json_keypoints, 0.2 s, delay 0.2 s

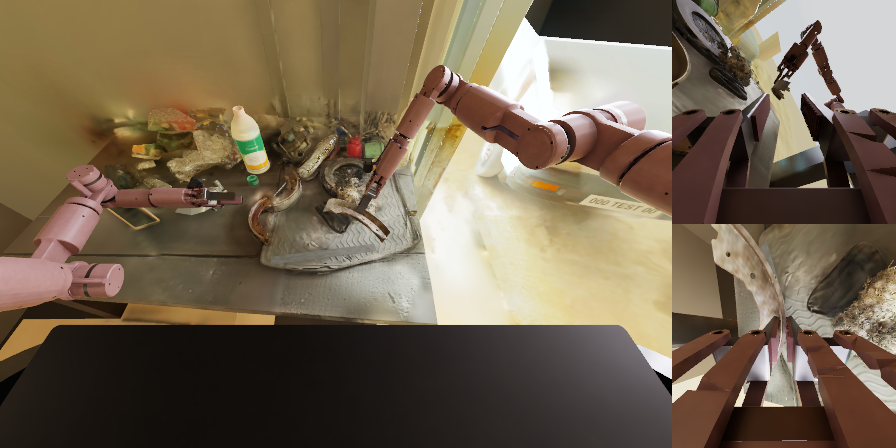R 475 -73 153, -35 42 -84, 88 -15 -44, 7. L 472 274 188, 0 -100 0, -48 0 88, 36. Base. Head 0 54. Camera 61 2 645, 58 0 -81, 0 -100 0
{"right": {"points": [516.8, -123.3, 254.0, 463.1, -70.8, 159.4, 487.0, -74.8, 147.5]}, "left": {"points": [471.8, 394.2, 188.0, 458.8, 274.1, 212.3, 485.4, 274.2, 163.5]}, "base": [0.0, 0.0, 0.000], "head": [-0.001, 0.947]}

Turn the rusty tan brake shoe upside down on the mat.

{"right": {"points": [512.0, -129.8, 268.7, 479.1, -108.8, 154.8, 498.8, -108.2, 151.0]}, "left": {"points": [471.8, 394.2, 187.9, 458.8, 274.2, 212.4, 485.4, 274.3, 163.3]}, "base": [-0.1, 0.0, 0.000]}
